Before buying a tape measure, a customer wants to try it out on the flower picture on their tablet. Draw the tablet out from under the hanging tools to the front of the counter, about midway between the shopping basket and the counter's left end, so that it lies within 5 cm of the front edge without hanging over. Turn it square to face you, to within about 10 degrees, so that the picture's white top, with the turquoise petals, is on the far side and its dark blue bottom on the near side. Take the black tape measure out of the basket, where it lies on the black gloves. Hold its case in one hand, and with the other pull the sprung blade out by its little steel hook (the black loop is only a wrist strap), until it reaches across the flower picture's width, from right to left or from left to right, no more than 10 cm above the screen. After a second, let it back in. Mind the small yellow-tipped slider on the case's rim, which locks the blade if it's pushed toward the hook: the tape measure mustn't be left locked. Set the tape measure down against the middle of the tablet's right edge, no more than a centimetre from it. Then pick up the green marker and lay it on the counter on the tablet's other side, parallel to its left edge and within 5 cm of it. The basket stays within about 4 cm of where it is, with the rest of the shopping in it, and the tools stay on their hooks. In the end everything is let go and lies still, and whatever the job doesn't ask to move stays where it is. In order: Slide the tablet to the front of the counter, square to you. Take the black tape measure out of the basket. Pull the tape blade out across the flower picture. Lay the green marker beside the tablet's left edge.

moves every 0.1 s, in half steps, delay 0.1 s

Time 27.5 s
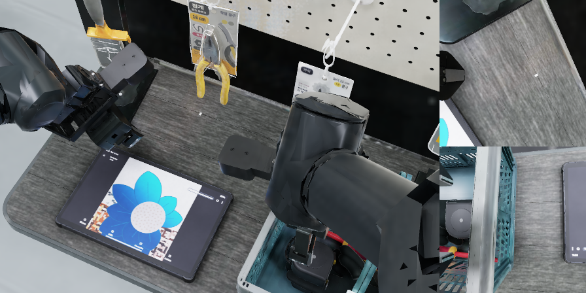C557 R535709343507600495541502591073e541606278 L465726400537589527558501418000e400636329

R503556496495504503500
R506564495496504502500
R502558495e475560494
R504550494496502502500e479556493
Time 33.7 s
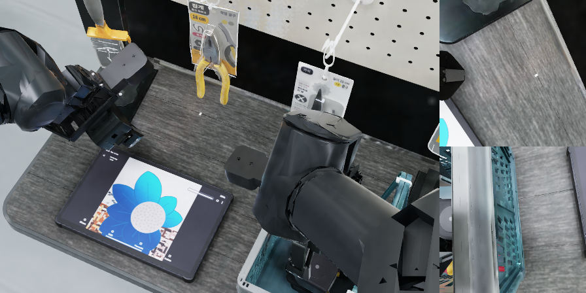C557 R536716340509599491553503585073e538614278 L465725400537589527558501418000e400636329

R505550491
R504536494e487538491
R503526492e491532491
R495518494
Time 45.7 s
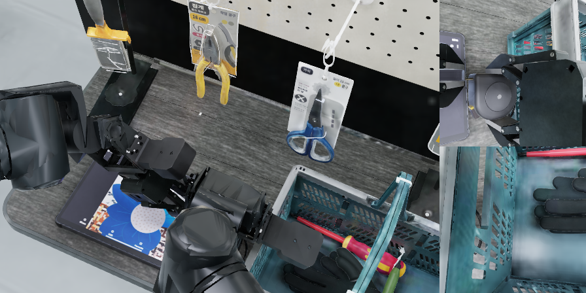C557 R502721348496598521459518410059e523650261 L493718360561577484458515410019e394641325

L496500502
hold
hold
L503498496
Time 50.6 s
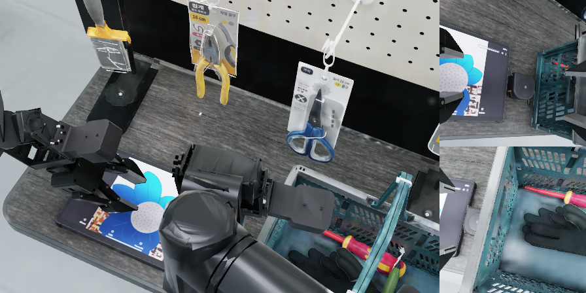C557 R505699345506598520481521404057e541633266 L469711364564577497478515404039e369634321

R552390475502452486486e597402476
R564398471502448486491e599394461
R577402472504444485488
R578406469504444485491
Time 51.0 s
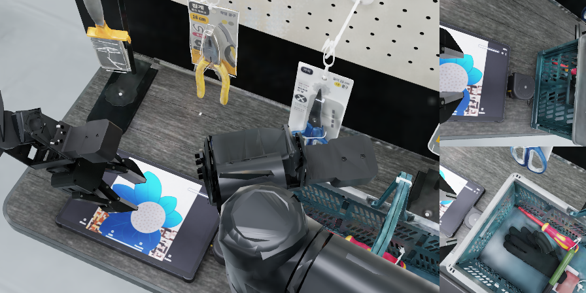C557 R514679339506597523519521404042e559616260 L469711364564577497478515404039e369634321

R589420464503448488490
R596432460501450488494
R615450458504456489500
R623464456505458493500
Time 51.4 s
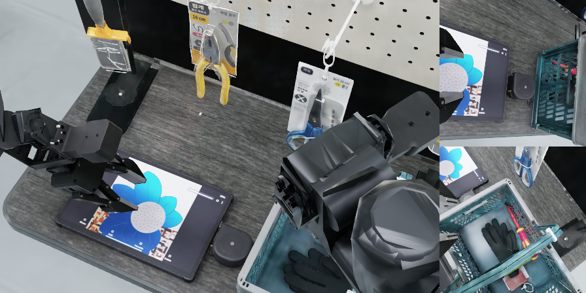C557 R531665330504597525557518420032e573603243 L469711364564577497478515404039e369634321

R632480452504462494500
R631492455504464494500
R613518463503468496500
R596540474501472497500
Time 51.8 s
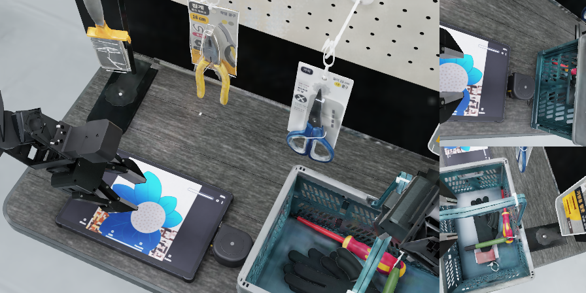C557 R555663321500596529579518442032e578598227 L469711364564577497478515404039e369634321

R564572489499478498500
R540594501498486501500
R511608510495490503500
R503610516496494502500
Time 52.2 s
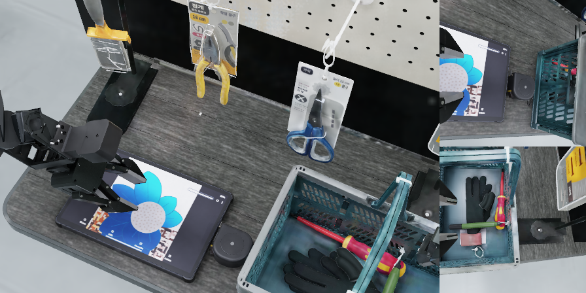C557 R567675320496595530587518454032e578599227 L469711364564577497478515404039e369634321

R493606523
R493604523
R491590522
R493578517
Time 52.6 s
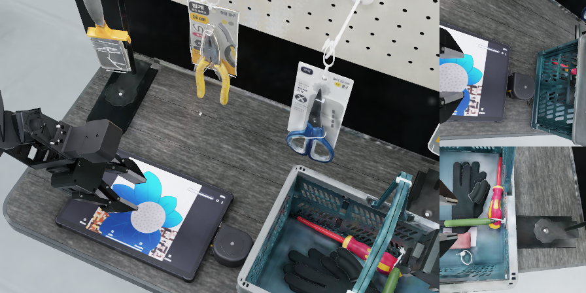C557 R568698325495596529588518456032e575608237 L469711364564577497478515404039e369634321

R494554512
R495536507
R498516505
R499504503
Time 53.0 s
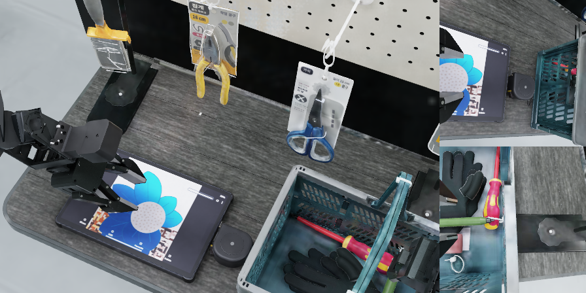C557 R567708327495596528588518456032e572612242 L469711364564577497478515404039e369634321

hold
Re497510499
Re497510499
hold
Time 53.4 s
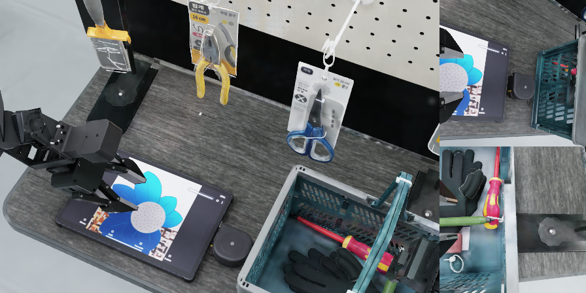C557 R567708327495596528588517456032e571613242 L469711364564577497478515404039e369634321

hold
hold
R500518504
R497536508500496500500
R494556510
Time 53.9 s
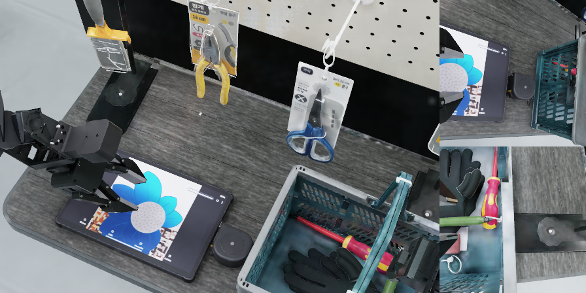C557 R567710328495596529588518457032e570615243 L469711364564577497478515404039e369634321

R496566511497496499500
R495560509
R493552508
R496538506
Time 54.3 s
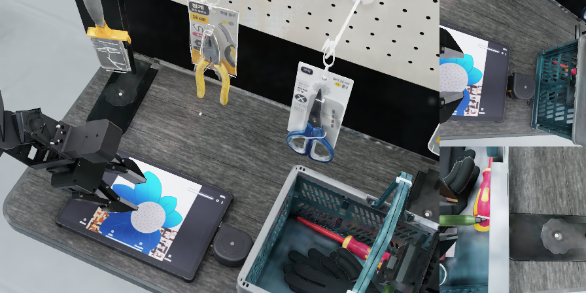C557 R566720330494596528589518458032e566619249 L469711364564577497478515404039e369634321

R496530502
R499520503
R498514501
R497508499500498500468
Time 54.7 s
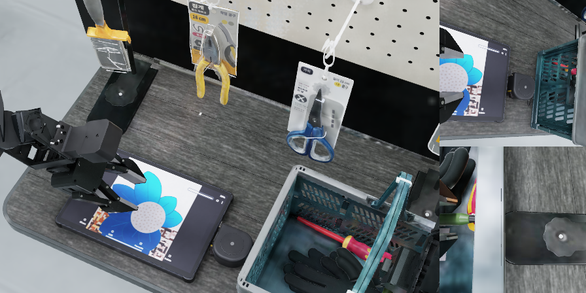C557 R566726332494596528589518458032e563622252 L469711364564577497478515404039e369634321

R497506499500498500468
R499504498500500500480
R499504498500500500487
R497504499500500500487
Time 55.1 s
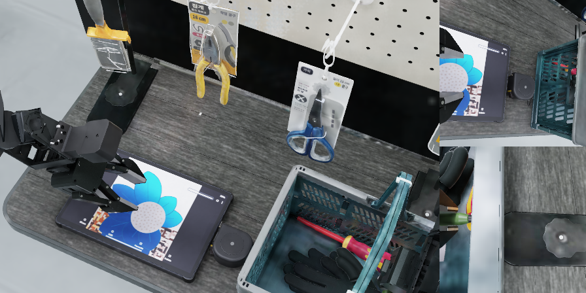C557 R566726332494596528589518459014e562622253 L469711364564577497478515404039e369634321

R498504496500500500487
R498502496
R498502496
hold
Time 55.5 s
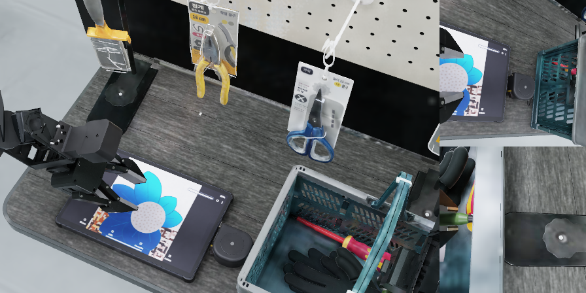C557 R566726332494596528589518459014e562622252 L469711364564577497478515404039e369634321

hold
R499504498500500500514
R499504498500500500508
R497508499498500501506
R500504504
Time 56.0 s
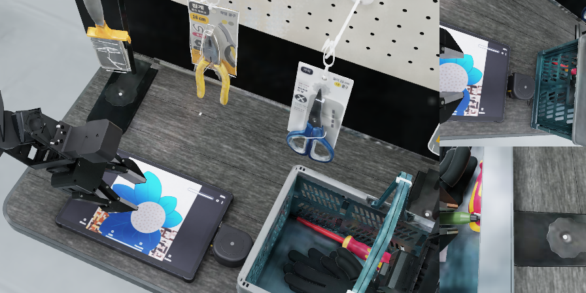C557 R566727331494596528589518459021e562623252 L469711364564577497478515404039e369634321

R500502504502500499479
R502500504502500499479
R502500504500500500487
R504498503500500500486
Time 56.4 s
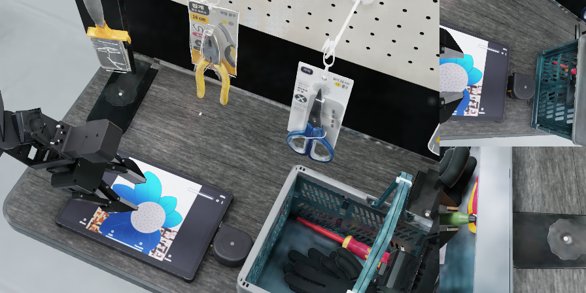C557 R565728332494596528589518459014e562623253 L469711364564577497478515404039e369634321

R501498502500500500486
hold
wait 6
R500492500
R500484500
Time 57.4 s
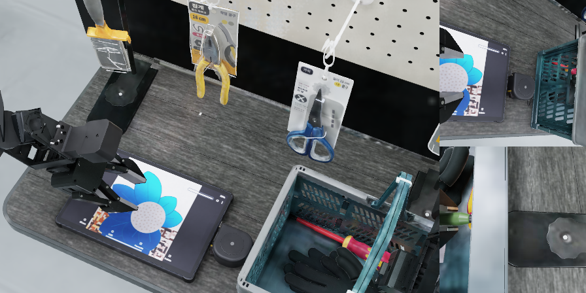C557 R566728332494596528589518459014e562623253 L469711364564577497478515404039e369634321

R505460497
R508438498504500498490
R514408498507500497490
R514390493508500498490
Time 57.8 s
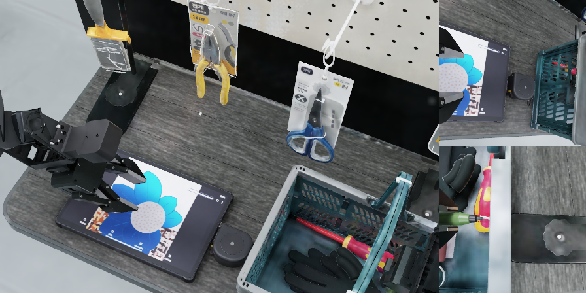C557 R566719330494596528590517459014e566618248 L469711364564577497478515404039e369634321

R515374490508500498490
R513368485510500497490
R508366476508500498490
R504368467
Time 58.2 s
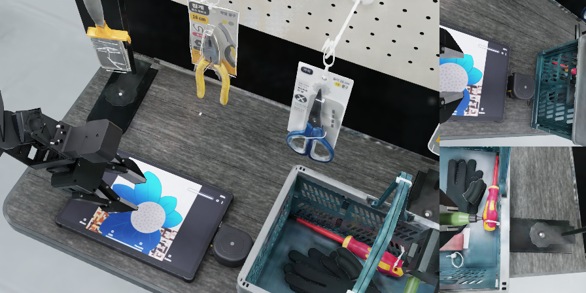C557 R568699327496595531590517460014e574609238 L469711364564577497478515404039e369634321

R499368470501502497490e517466447 L498492496500496500500
R493368472496504497490e511468464 L497486490500494500500
R477378489491508500490 L495464476501484497500
R470388501488510497490 L493446461502476495500
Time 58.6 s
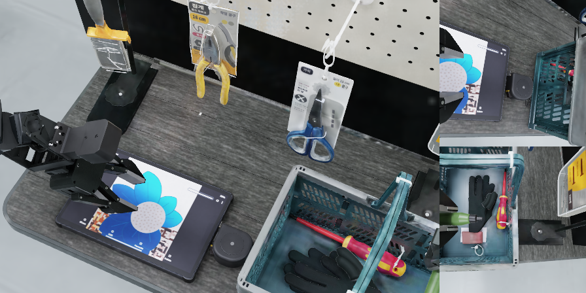C557 R567674319497596529589516458015e578601227 L469710363564577499480515403039e368633320

R441412520490508498490 L491426444501472493500
R420438532491510500490 L489416436500468491500
R392472539494510501490 L489408432500466491500
R377490548496510502490 L489408432501464493500
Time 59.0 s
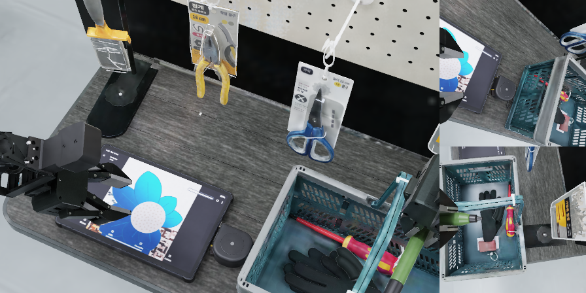C557 R554655323500598520584511448015e576596235 L467694352566573516507516402039e357627316

R368510548495512504490 L489408432503464492500
R370522547498516505490 L489408432502464490500
R373540545497520508490 L493420439501468493500e489504486
R378552547498522510490 L498432450501472493500e501518488
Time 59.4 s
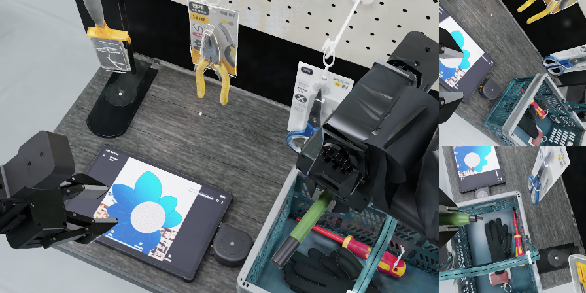C557 R529657333499598519577513437015e570599249 L465675339562569536535516408039e351623313

R387568546499526512490 L509454467501478493500
R393578545501528511490 L515476481500484496500
R403584538498524510490 L522502500499492498500
R407586533498522510490 L528520511
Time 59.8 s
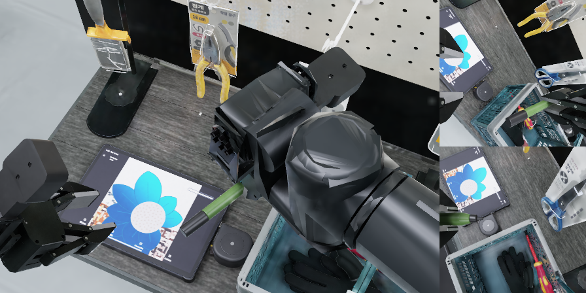C557 R507669344496598520562518424015e560607263 L466668333559567545549515414039e353628312

R428578526499520507490 L528530522
R440570518499514507490 L530534521
R463550511500510504490 L525530519
R477534507499506503490 L520526515
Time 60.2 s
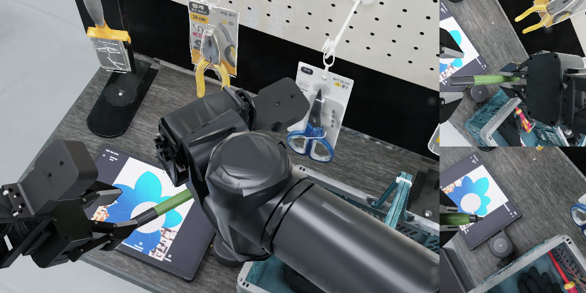C557 R494683350493598521551522417015e549616270 L472673337559567545550515414039e359635312

R490516503 L514516511
R497506499 L510510506
L504504505
hold
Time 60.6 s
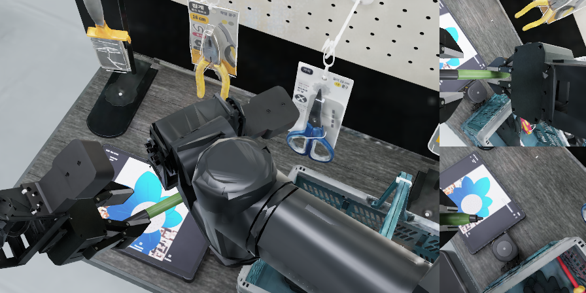C557 R492686350493598521549522416015e546618271 L475676339559567545550514414039e362637313

hold
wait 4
L513514509
L526526517
L527530518
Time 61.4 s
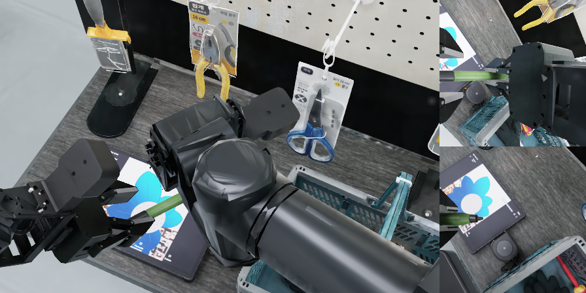C557 R492686350493598521549522415015e547619271 L476678341559567546550515414039e364639313

L524526517
L518520514500500500491
L512514507499502498491
L507508505499500498493
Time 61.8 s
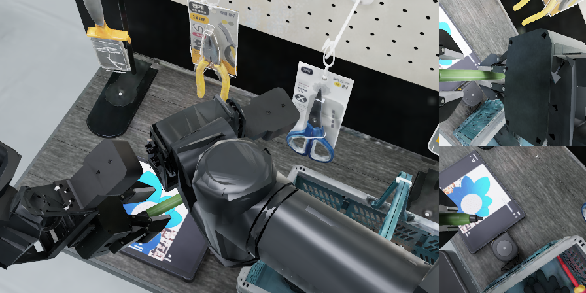C557 R492686350493598521549522415015e547619271 L481683344559567545549515414034e368642313

L504502503
L503500501500500500469
L500500500500500500470
L500500500500500500482
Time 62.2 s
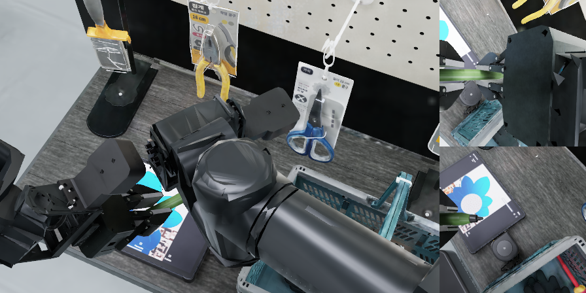C557 R492686350493598521549522415015e547619271 L481683344559567545549514414016e369642313

L500500500500500500487
L500500500500500500487
L500500500500500500487
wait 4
R498498501500500500526
R498498501500500500526
R500498500500500500522
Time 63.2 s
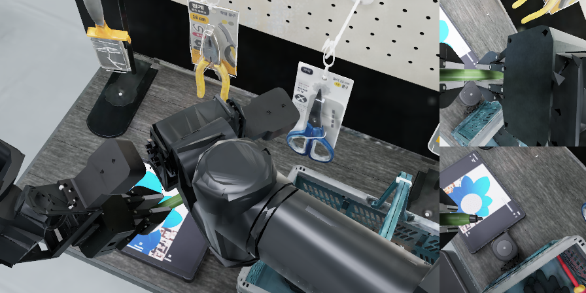C557 R492686350493598521549522415025e547619271 L481684344559567545549514414014e369642313

R500496500500500500507
R501486497 L498506501
R503478496 L497514504
R503470496 L482532513499494498490
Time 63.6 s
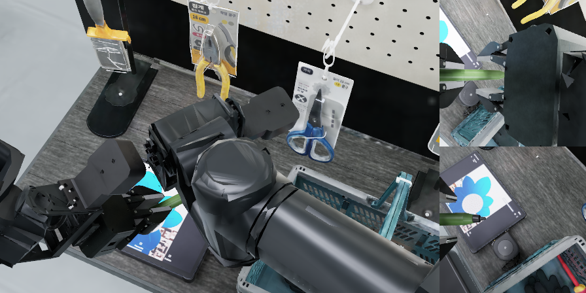C557 R492685349493598521549522416038e547618271 L481684344559567545549514414014e368642313

R505466496 L467546523497488499490
R505468496 L441562535496480500490
R504474498 L427564546495474498490
R502486499 L411566554494470496490
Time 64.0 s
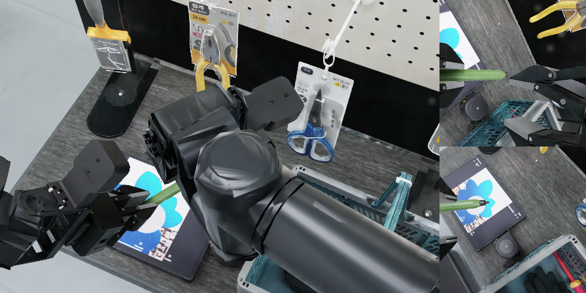C557 R492679349493598521549522415038e549616271 L474693351556566550558512420014e363641309

R502494499 L408564558494470496490
L405566557495468498490
L408564558494468496490
L406564558494468496490
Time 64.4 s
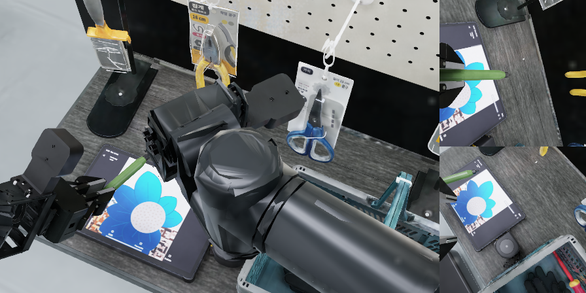C557 R492678348493597521549522416038e549615270 L459703361548566558573507432014e356640304

L406562558494468496490
L414562552494470496490e498518472
L420562550496472497490e505524473
L442558537496480497490
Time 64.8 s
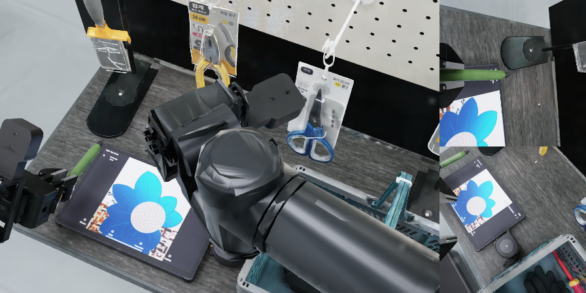C557 R492678348493598521549522415038e549615270 L439717374535567565587502451014e354641299

L458554524497486499490
L482544513499492498490
L493538503
L500526500
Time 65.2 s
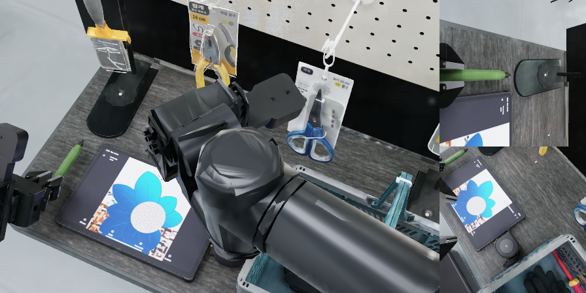C557 R492678348493598521549522415038e549615270 L432727379530568567591500459014e357646297

L500518500
L503512501
L502510499
L502504499
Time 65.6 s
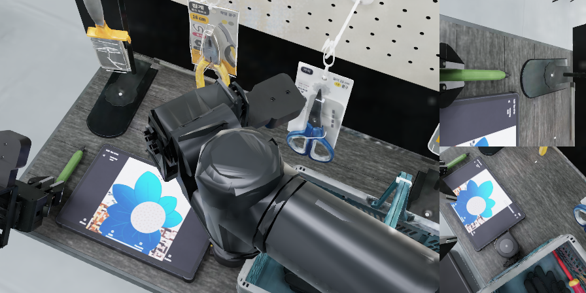C557 R492678348493598521549522415038e549615270 L432731379530568567591500459014e359648296

L500504500
L499504498
L499504498
L498504496
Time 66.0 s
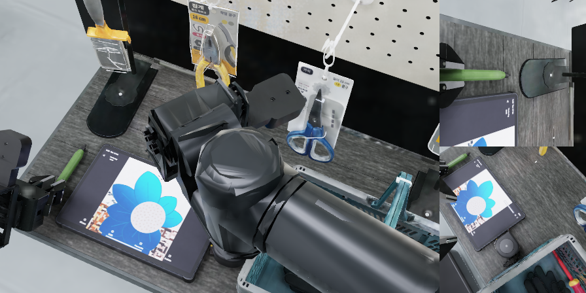C557 R492678348493598521549522415038e549615270 L432731379530567567591500459014e359648296

L498504496
L498504496
L499504498
L499502498
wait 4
L499502498500500500520
L499502498500500500520
L499498498500500500516
L504490505
L503482505
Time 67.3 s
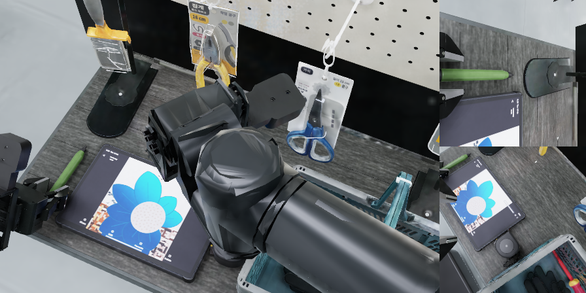C557 R492678348493598521549522415038e549615270 L432732378530568567591500459032e359648296

L500476504
L499450503
L500428500
L499406498
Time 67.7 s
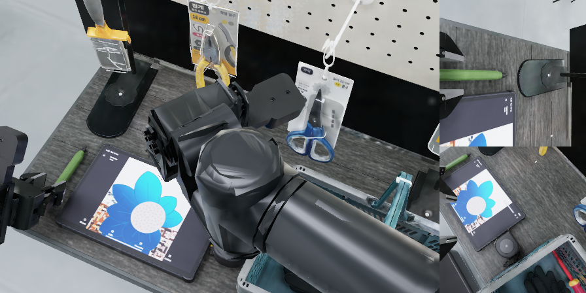C557 R492678348493598521549522415038e549615270 L431727378530568567591500459032e357646296

L497396495
L499418494
L500442496
L500474496
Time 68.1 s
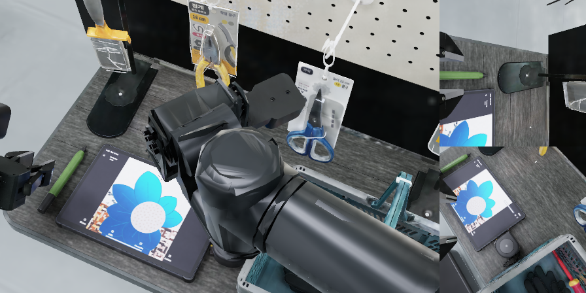C557 R492678348493598521549522415038e549615270 L431709377530568567591500459032e349635299

L501488502
hold
L501496502
L501496502
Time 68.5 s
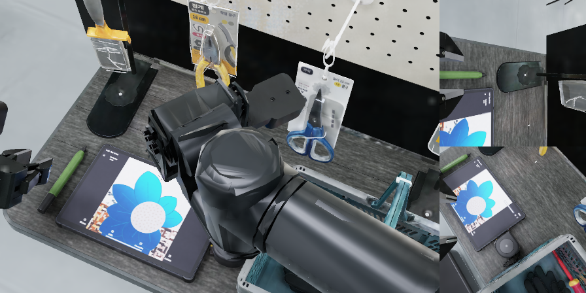C557 R492678348493598521549522415038e549615270 L431707376530568567591500459032e348634299

L501496502
hold
hold
hold
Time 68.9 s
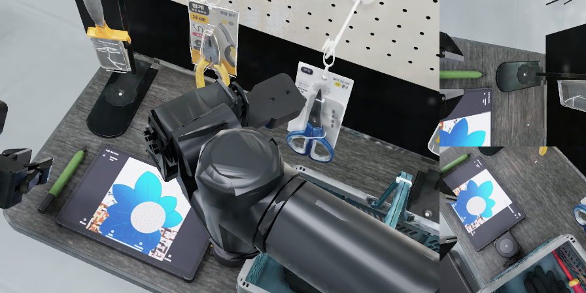C557 R492678348493598521549522415038e549615270 L431706376530568567591500459032e348633299

hold
hold
hold
hold
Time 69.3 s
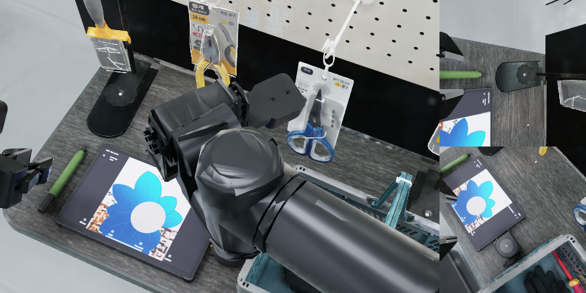C557 R492678348493598521549522415038e549615270 L431706376530568567591500459032e347633299

hold
hold
hold
hold
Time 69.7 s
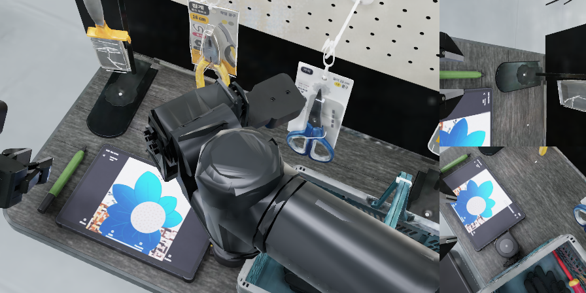C557 R492678348493598521549522415038e549615270 L431706376530568567591500459032e347633299

done
